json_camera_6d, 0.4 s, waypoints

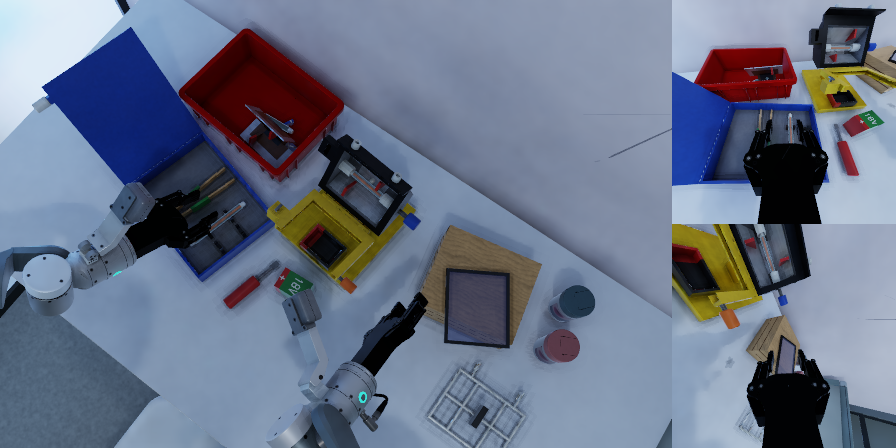R 106 122 890, 56 -55 62, 50 -37 -78, 44. L -221 -27 1003, 69 -44 58, 65 72 -24, 43. Camera 1030, 0 -29 -96
{"right": {"position": [0.106, 0.122, 0.890], "rotation": [-0.661, -0.747, -0.072, 0.505, -0.371, -0.779], "gripper": 0.044}, "left": {"position": [-0.221, -0.027, 1.003], "rotation": [0.312, -0.539, -0.783, 0.651, 0.721, -0.237], "gripper": 0.043}}

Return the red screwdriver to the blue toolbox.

{"right": {"position": [0.120, 0.189, 0.928], "rotation": [-0.639, -0.740, 0.209, 0.077, -0.332, -0.940], "gripper": 0.045}, "left": {"position": [-0.183, 0.117, 0.980], "rotation": [0.262, -0.494, -0.829, 0.650, 0.726, -0.227], "gripper": 0.044}}
